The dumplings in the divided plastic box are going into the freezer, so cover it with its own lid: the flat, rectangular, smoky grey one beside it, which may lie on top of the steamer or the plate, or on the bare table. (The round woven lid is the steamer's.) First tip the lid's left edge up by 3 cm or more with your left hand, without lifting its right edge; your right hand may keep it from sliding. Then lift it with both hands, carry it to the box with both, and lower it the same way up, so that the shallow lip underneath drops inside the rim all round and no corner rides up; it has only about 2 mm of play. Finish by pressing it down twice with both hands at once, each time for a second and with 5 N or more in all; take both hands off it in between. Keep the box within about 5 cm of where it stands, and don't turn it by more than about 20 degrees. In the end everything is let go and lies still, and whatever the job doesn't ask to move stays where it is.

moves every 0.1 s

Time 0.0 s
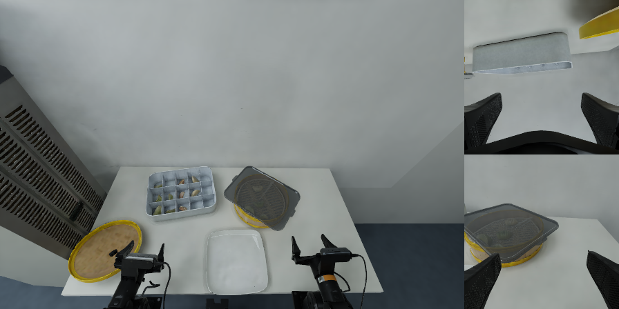C547 R576684320496523597600494506100 L434689313503533594401492506100

R500500501498500501460 L503500503495501500460
R500500502496500502460 L505501505491502500460
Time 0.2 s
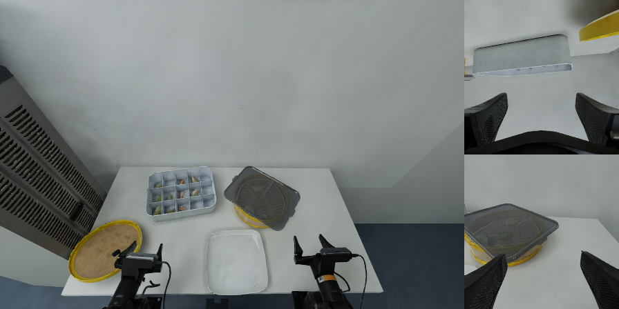C547 R576684320496524597600495506075 L434690313504537593401492507076

R500500504493501503460 L509499509485504501460
R500499505491501503462 L512495512482505500461
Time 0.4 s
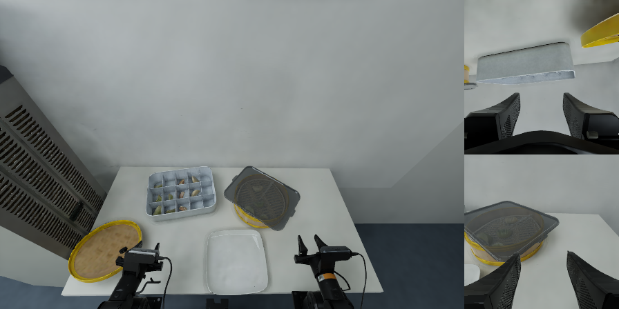C547 R576685320496527596600497505044 L435690315505545589401492510046

R500498507490501503475 L517494517480506500474
R500498508489502504491 L521496520479507500490
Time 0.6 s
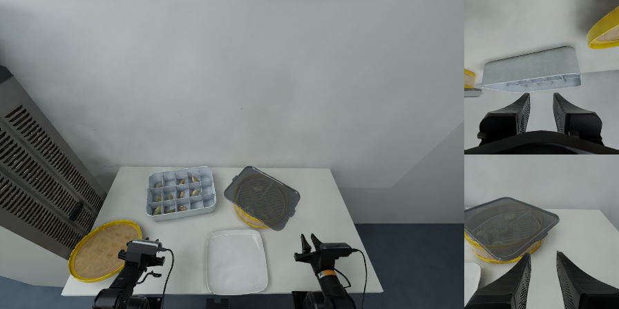C547 R576684321496533594600498505028 L437689317509555583401494514028

R500499511487503507500 L526498525478508500500
R500499512486503508500 L528498529478508500500
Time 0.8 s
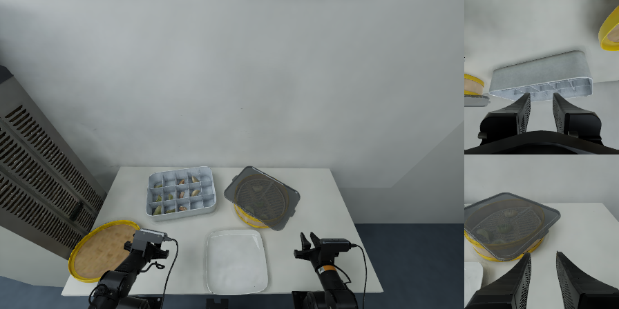C547 R576684323496539592600502504028 L441689321512566574402496520028

R500499509491503506500 L520499521486506500500
R501500509492503506500 L522499522489505499500
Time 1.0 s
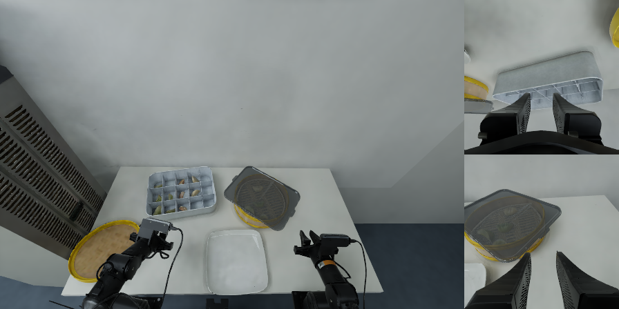C547 R576684324495544590600506502028 L444689325514571568403498523028

R501501511491504507500 L526499524488506499500
R501500513490505508500 L531498529487507498500
